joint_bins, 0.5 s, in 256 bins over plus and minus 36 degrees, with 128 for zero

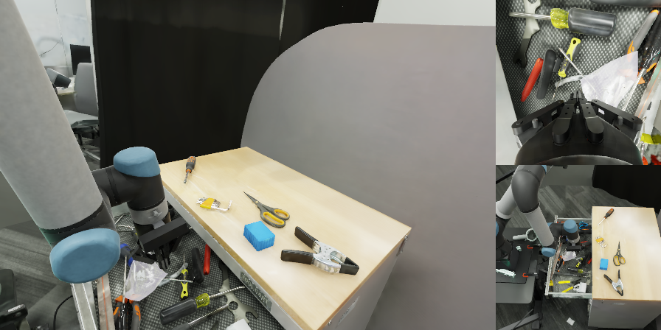R joints -187 -52 131 -177 -89 82, 482 82 -97, 13 0 -99, -99 -1 -13, 1. Camera 318 -375 390, 61 68 -41, 77 -64 9

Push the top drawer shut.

128 128 131 126 128 128 0
